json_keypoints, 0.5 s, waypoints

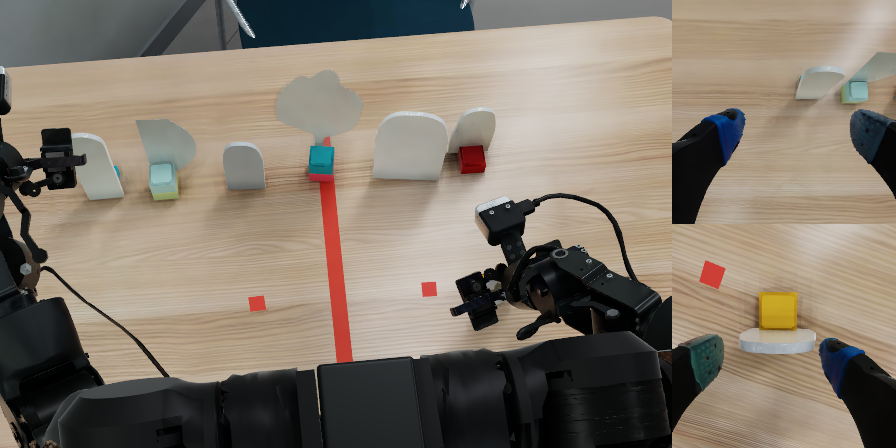R 261 -201 65, 38 13 -91, 30 -95 -1, 60. L 415 318 221, 67 -2 -74, -3 -100 0, 71. Camera -154 39 1120, 44 -5 -90, -11 -99 0
{"right": {"points": [215.2, -216.0, 174.6, 249.2, -162.6, 65.1, 273.2, -239.0, 64.6]}, "left": {"points": [334.3, 320.7, 310.4, 413.3, 272.7, 221.4, 416.4, 363.2, 221.5]}}

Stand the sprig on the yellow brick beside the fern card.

{"right": {"points": [217.7, -216.9, 177.2, 261.1, -190.1, 67.9, 268.4, -213.4, 67.9]}, "left": {"points": [334.2, 320.5, 310.3, 413.3, 272.3, 221.4, 416.4, 363.6, 221.5]}}
